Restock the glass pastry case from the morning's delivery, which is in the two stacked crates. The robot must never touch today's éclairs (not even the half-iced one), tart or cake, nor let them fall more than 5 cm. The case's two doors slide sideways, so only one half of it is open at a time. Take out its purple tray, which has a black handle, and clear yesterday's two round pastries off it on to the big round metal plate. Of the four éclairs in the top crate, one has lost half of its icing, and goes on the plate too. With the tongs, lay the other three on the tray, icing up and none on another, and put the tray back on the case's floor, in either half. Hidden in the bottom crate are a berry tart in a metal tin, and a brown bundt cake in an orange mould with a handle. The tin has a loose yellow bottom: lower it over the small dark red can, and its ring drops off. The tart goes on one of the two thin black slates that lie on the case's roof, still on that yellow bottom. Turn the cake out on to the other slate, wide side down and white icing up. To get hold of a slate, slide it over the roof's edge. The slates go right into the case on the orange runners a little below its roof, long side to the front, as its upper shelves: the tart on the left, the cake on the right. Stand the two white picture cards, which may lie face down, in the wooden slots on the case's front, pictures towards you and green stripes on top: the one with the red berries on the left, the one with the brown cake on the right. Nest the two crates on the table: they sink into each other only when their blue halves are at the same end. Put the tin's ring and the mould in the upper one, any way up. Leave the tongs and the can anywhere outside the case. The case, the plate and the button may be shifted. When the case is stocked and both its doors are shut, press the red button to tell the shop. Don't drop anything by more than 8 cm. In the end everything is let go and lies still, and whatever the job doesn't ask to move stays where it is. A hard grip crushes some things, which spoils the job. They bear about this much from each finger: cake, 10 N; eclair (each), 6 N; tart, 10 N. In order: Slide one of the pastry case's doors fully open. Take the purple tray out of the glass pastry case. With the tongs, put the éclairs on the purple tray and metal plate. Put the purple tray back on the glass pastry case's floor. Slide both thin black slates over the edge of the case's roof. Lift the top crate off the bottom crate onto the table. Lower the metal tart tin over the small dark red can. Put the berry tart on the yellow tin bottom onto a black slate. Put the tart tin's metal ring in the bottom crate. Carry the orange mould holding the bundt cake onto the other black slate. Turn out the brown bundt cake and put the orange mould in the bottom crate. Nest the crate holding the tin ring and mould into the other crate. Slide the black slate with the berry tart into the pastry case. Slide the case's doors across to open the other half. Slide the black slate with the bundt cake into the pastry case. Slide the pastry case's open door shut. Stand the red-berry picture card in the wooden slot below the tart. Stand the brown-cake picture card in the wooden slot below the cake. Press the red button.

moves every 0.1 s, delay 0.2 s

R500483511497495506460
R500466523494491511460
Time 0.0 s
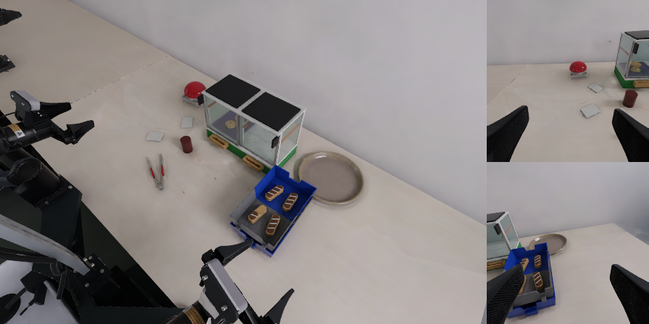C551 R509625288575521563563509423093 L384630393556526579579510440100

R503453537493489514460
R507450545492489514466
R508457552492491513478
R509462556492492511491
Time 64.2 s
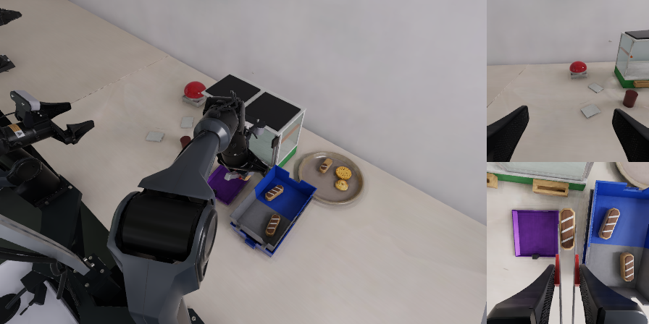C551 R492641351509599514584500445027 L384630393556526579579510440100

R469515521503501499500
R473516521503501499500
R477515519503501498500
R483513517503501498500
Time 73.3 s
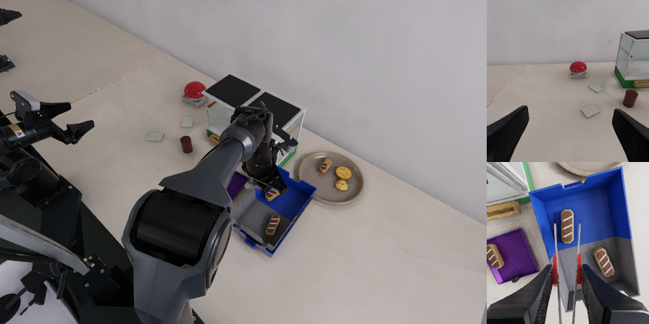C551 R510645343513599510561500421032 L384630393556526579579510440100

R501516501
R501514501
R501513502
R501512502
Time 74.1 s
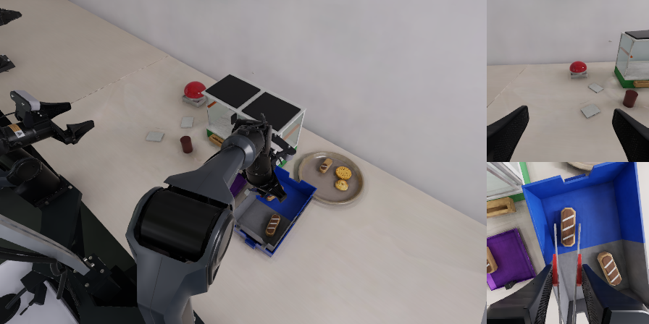C551 R510650343513599511562500421032 L384630393556526579579510440100

R502506500
R501505500
R501504500
R501502500
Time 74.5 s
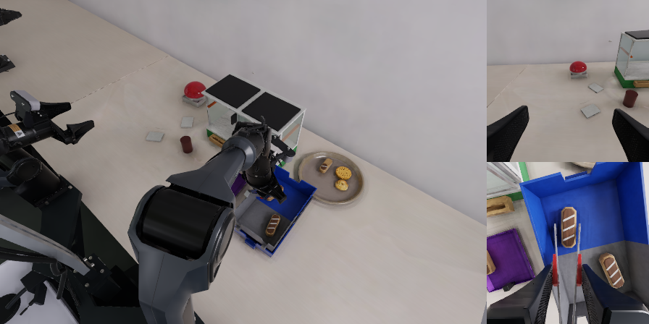C551 R510652344513599510562500422032 L384630393556526579579510440100

hold
hold
hold
R500500500500500500495
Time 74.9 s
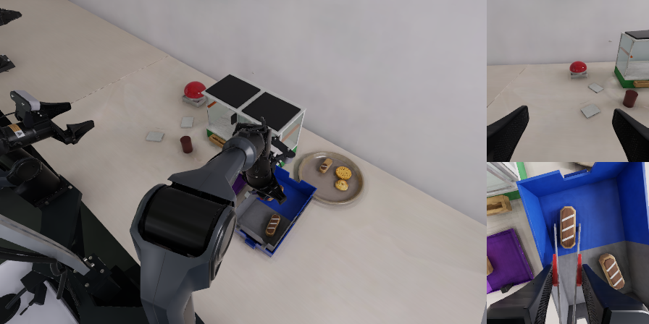C551 R510653343513599510562500421032 L384630393556526579579510440100

R500500500500500500495
R500500500500500500493
hold
hold
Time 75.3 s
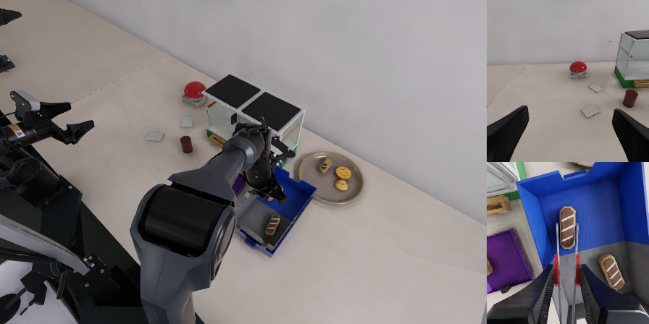C551 R510653343513599510562500421027 L384630393556526579579510440100

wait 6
R500486500
R500472500
R495459504501497500500
R488450508502495500500
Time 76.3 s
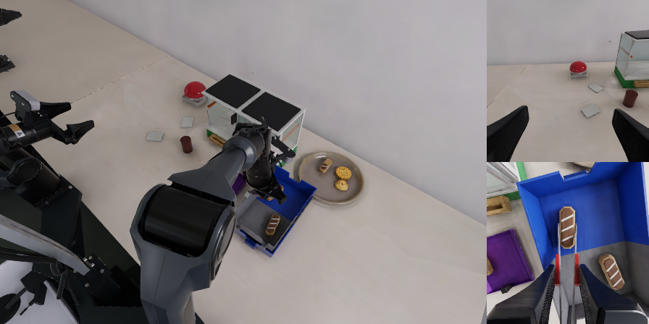C551 R510649344514599510561500421027 L384630393556526579579510440100

R477460517502491500500
R467474523502489500500
R464485525501488501500
R463500524500489501500
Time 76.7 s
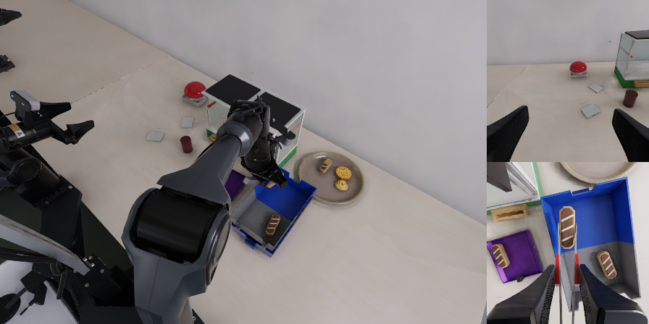C551 R506639348514598513566500425027 L384630393556526579579510440100

R464511522498490502500
R464516520498491502500
R464520518499491501500
R466519516500492501500
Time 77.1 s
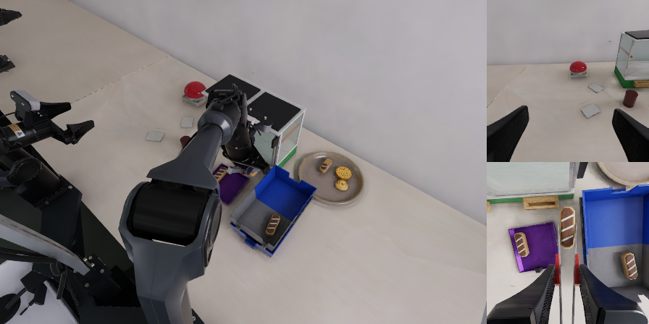C551 R495642355512599512575499433027 L384630393556526579579510440100

R470517514501494501500
R475517509500495501500
R480516504500496501500
R484514502500497501500
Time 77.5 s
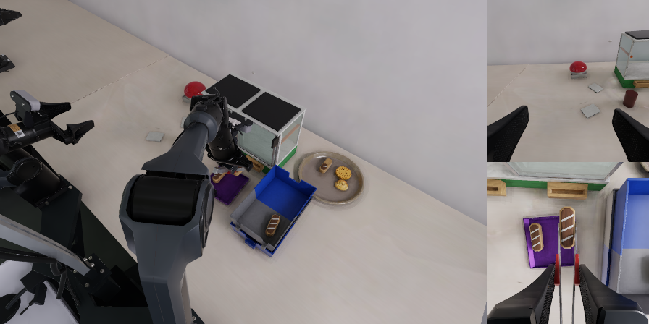C551 R485648360511599513580499440027 L384630393556526579579510440100

R487511501
R490507501
R491506501501499501500
R491505500500498500500
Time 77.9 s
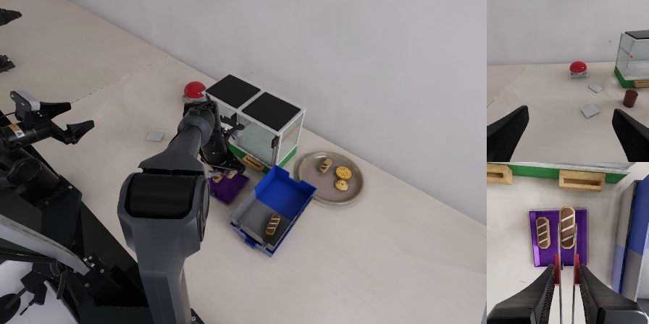C551 R482652360510599513581499442027 L384630393556526579579510440100

R491506500
R490506500500498500500
R491506500
R494504500
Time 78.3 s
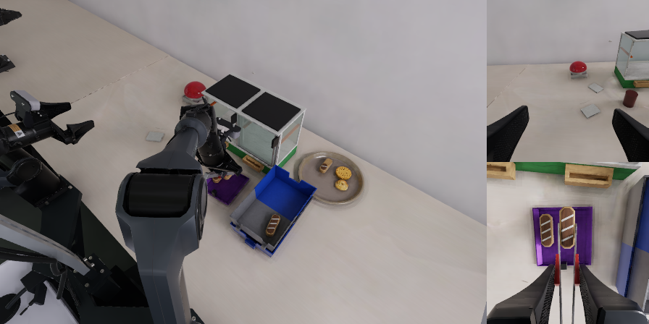C551 R480654360510599513582500443027 L384630393556526579579510440100

R496502500
R498501499
R498501499
R498500499
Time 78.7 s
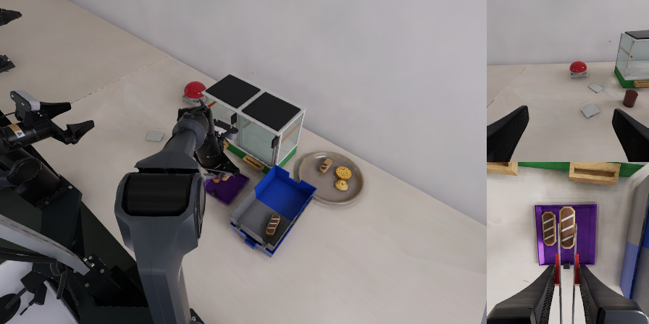C551 R479655360510599513582500443027 L384630393556526579579510440100

R498500500
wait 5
R500506500
R500511500
R500512500
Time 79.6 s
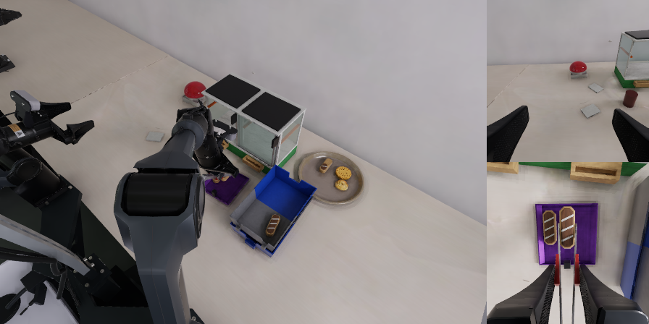C551 R478656360510599514582500443027 L384630393556526579579510440100

R500513500
R500511500
R500510501500499501500
R500508501
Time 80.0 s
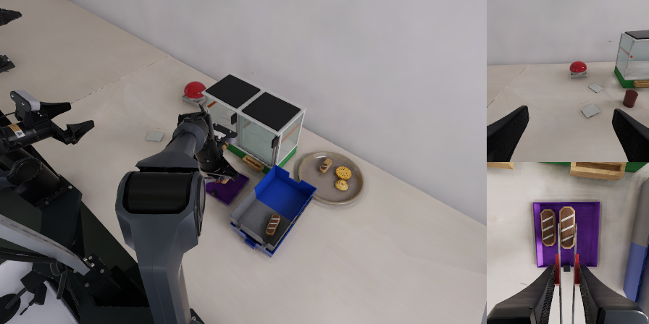C551 R478659360510599514582500443027 L384630393556526579579510440100

R500508500
R500509500
R500508500
R500506500
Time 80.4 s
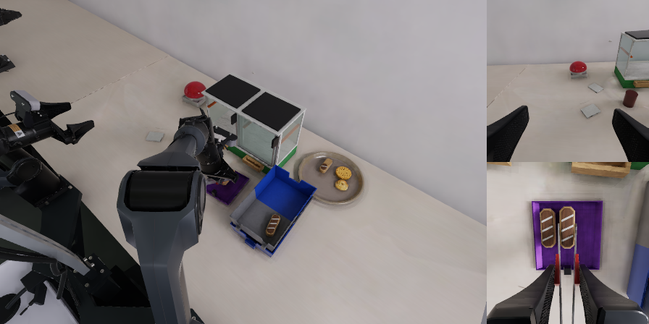C551 R478661360510599514583500444027 L384630393556526579579510440100

R500503500
hold
hold
hold
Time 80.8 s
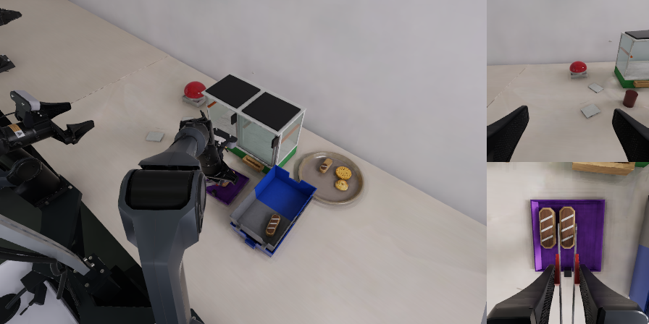C551 R478662360509599514583500444027 L384630393556526579579510440100

R500501500500500500506
R500500500500500500506
hold
hold
hold
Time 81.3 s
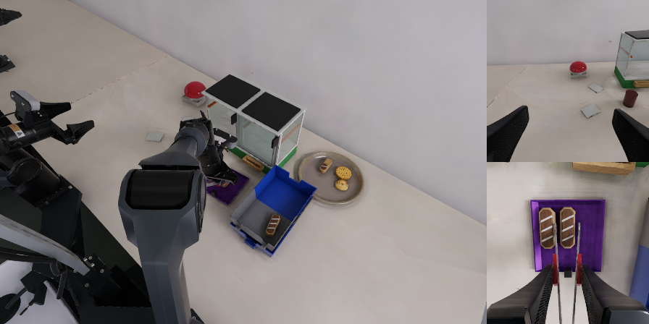C551 R478663360509599514583500444032 L384630393556526579579510440100

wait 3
R501486499
R503471498
R515457490
R526446484501499500500
R537445475502499499500
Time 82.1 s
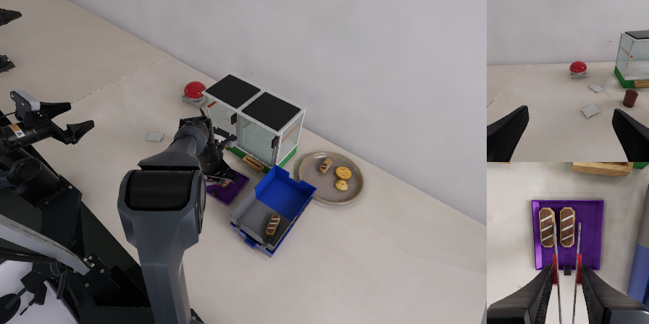C551 R480656359509599514583500445032 L384630393556526579579510440100

R541448469502498499500
R535461464501497499500
R528474460500497500500
R522483459499497501500
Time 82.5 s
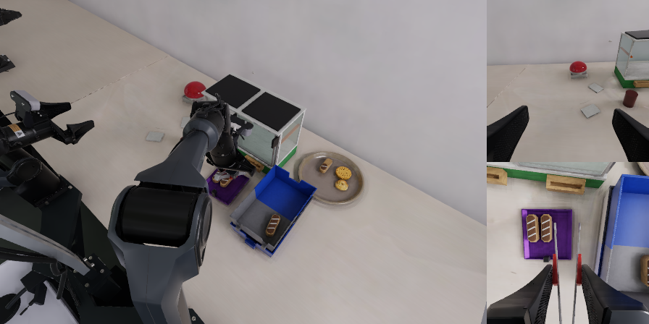C551 R492641351510598517584500446032 L384630393556526579579510440100

R514489471
R511493470498497501500
R510496465498497501500
R512498457498497501500
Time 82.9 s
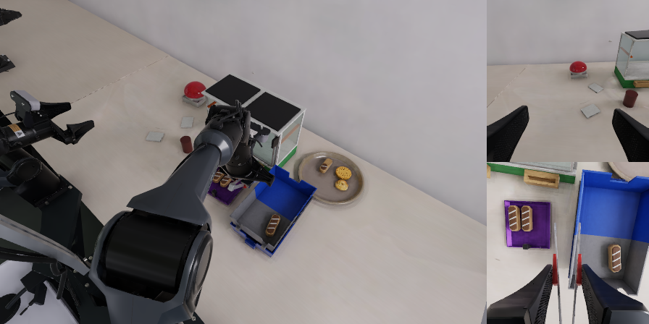C551 R498637341509598516586500448032 L384630393556526579579510440100

R509497468
R512500471499498501500
R514502472
R515504471500498500500
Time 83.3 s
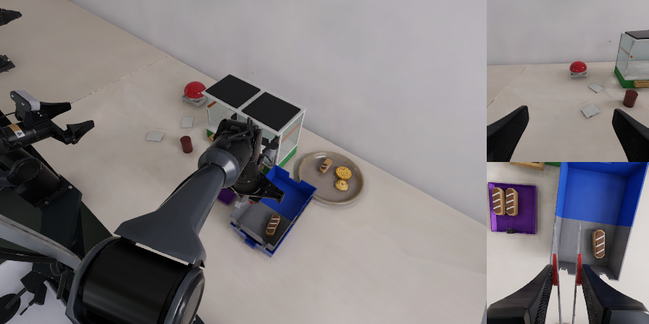C551 R501637330508599514587500451032 L384630393556526579579510440100

R515504477
R514503485
R513502489502498499500
R511501492
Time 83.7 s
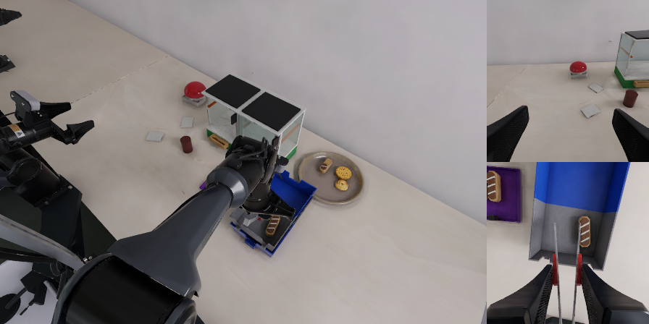C551 R506640321507599513588500452032 L384630393556526579579510440100

R507500495
R506499496
R506499496
R506500495
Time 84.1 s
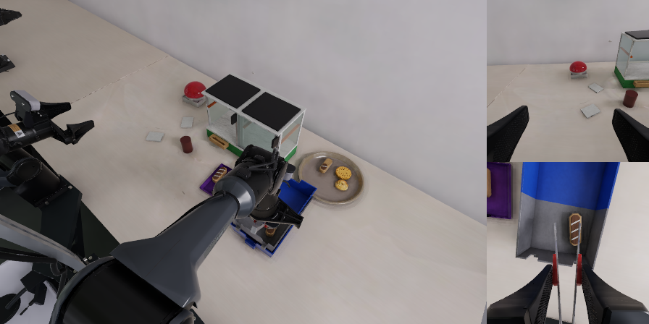C551 R509641318507599513589500454032 L384630393556526579579510440100

R506500495
R506500495
R505498498
R503498500
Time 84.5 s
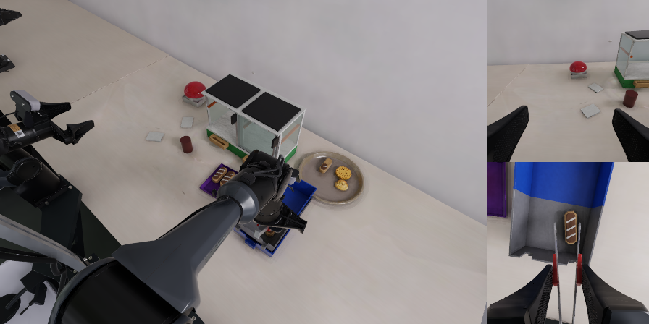C551 R511642316507599513589500454032 L384630393556526579579510440100

R501497501
R501497501
R501497501
R501497501
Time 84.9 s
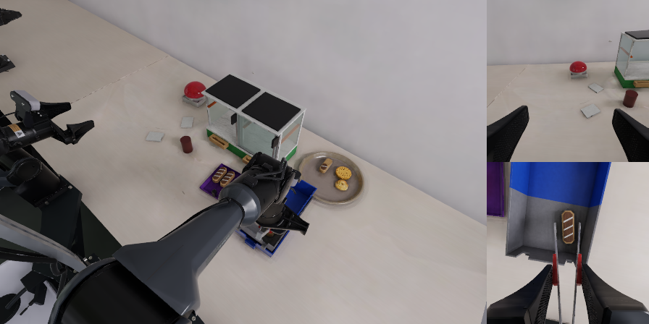C551 R511642316507599514589500454032 L384630393556526579579510440100

R501498501
hold
hold
hold
hold
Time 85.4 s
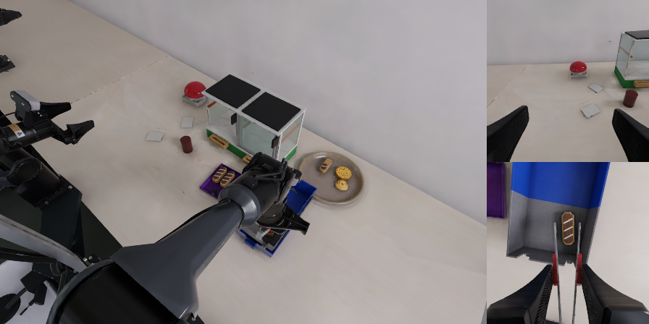C551 R511642316507599515589501454032 L384630393556526579579510440100

R500509498499498499500
R500516497
R500518497
R501517498499498499500
R502516499
R502516499
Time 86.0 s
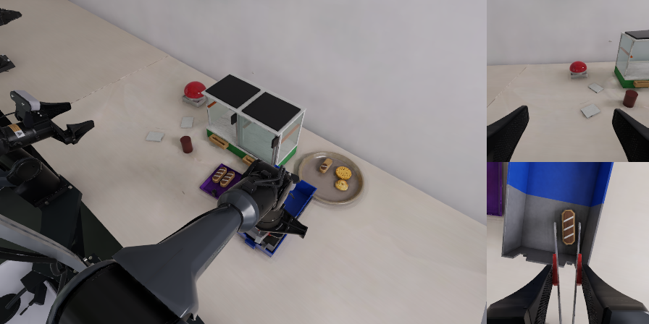C551 R511646315508599515589500455032 L384630393556526579579510440100

R501513499
R501512499
R501511499
R501512499
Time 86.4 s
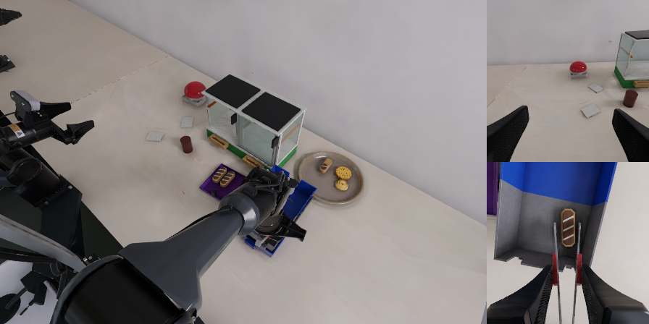C551 R511649315508598516589500455032 L384630393556526579579510440100

R501513499
R500510499
R500507499
R500505499
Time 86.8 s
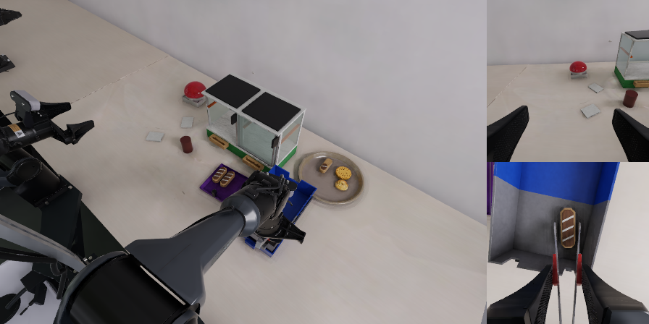C551 R511652315508598516589500455032 L384630393556526579579510440100

R500504499
R500504499
R500503499
R500502499
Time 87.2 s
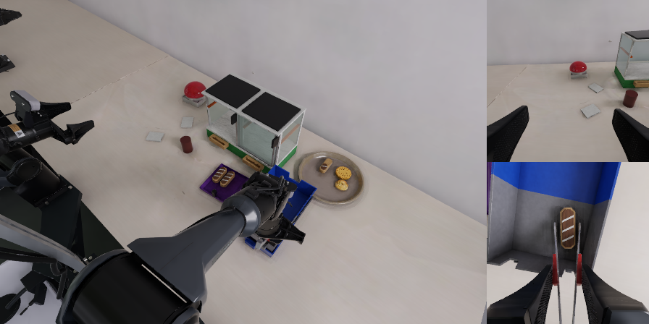C551 R511652315508599515589500455032 L384630393556526579579510440100

hold
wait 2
R500500500500500500495
R500500500500500500495
R500500500500500500493
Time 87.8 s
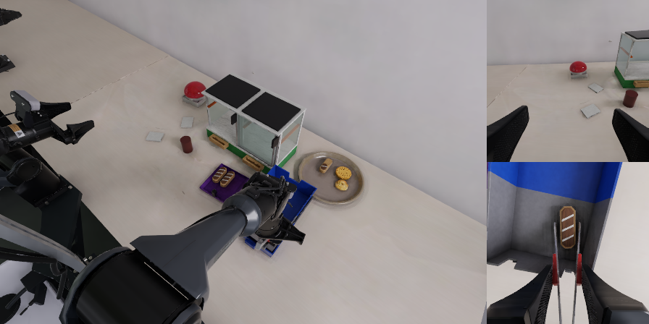C551 R511653315507599515590500456031 L384630393556526579579510440100

hold
hold
hold
hold
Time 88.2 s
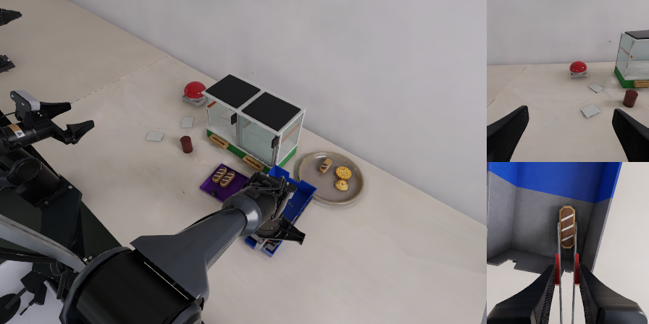C551 R511653315507599515590500456027 L384630393556526579579510440100

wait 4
R500487500
R500474500
R495462504
R490454509501502500500
R480460516501504500500
R472468521501506500500
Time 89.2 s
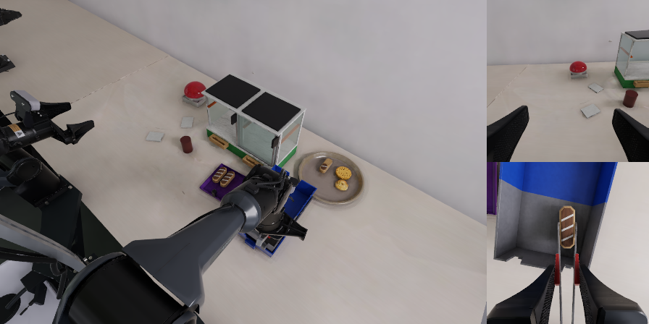C551 R510645316507599514590500456027 L384630393556526579579510440100

R471475521501507500500
R470479522501507500500
R469482523501508500500
R470486523501507501500
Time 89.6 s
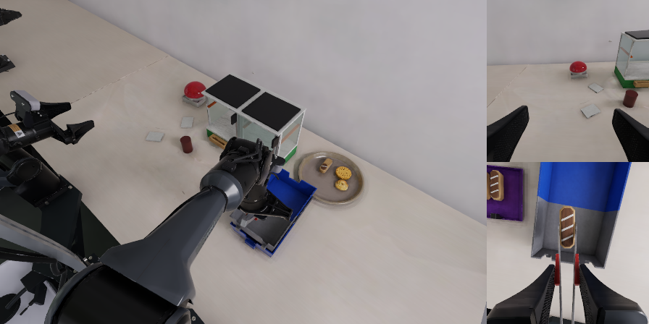C551 R501637323508599514587500451027 L384630393556526579579510440100

R476496527500506501500
R481505532500505501500
R486509532500504500500
R489514534
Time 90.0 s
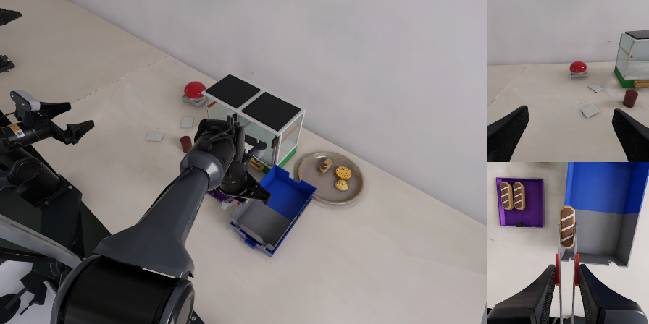C551 R492637333508599513584500446027 L384630393556526579579510440100

R491517537
R493516535
R492517533
R492515530
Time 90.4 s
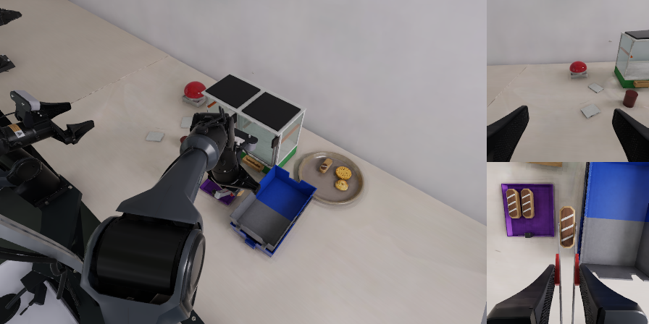C551 R489644341509599511583499445027 L384630393556526579579510440100

R492513526
R493510523
R495507520
R495505517
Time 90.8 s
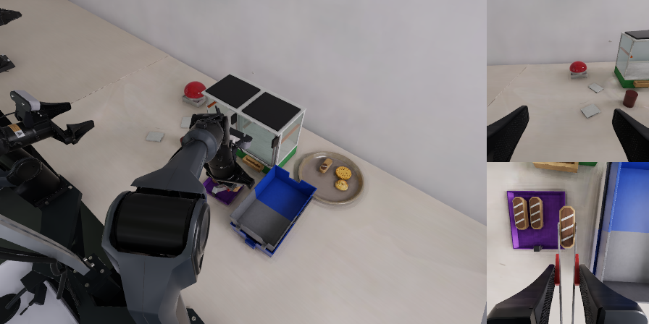C551 R487651349509599511583498444027 L384630393556526579579510440100

R496504515
R497500512
R497499511
R497499511
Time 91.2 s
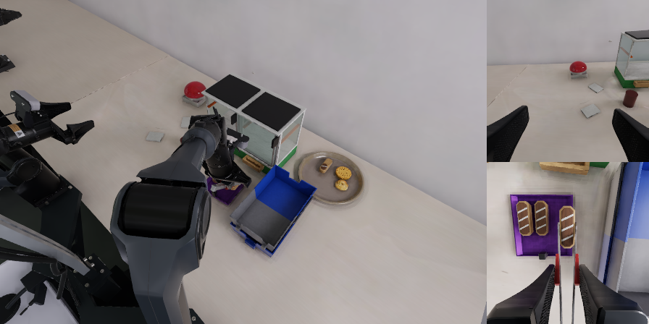C551 R485654351509599511583498444027 L384630393556526579579510440100

R497500511
R497501511
R497500510
R498497509
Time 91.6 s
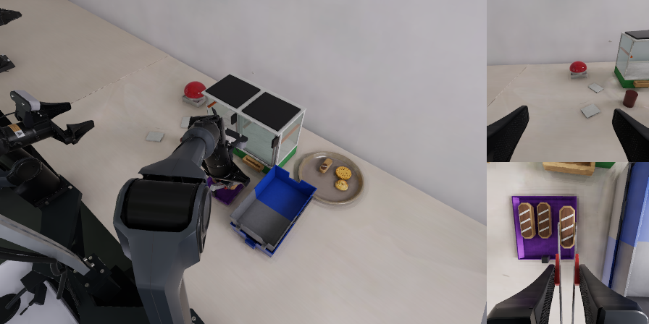C551 R485656353509599511583498444027 L384630393556526579579510440100

R499495508
R499494507
R499494506
R499494506
